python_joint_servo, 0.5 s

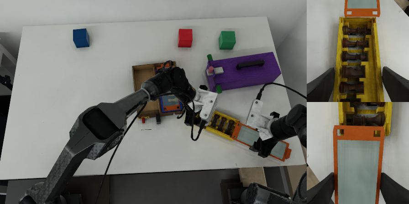R joints -23 82 -32 14 48 -95, 181 -336 43, 4 13 -99, 88 -47 -2, 64. L joints -48 141 -114 -45 61 90, 268 -183 37, -28 -57 -77, -89 46 -1, 69. Camera 0 -1 853, 37 -1 -93, -3 -100 0
right.servo_j([-0.400, 1.424, -0.555, 0.243, 0.829, -1.664])
right.gripper.move(0.064)
left.servo_j([-0.834, 2.458, -1.990, -0.787, 1.057, 1.571])
left.gripper.move(0.069)

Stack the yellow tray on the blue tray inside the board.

right.servo_j([-0.396, 1.421, -0.554, 0.237, 0.806, -1.666])
right.gripper.move(0.022)
left.gripper.move(0.028)
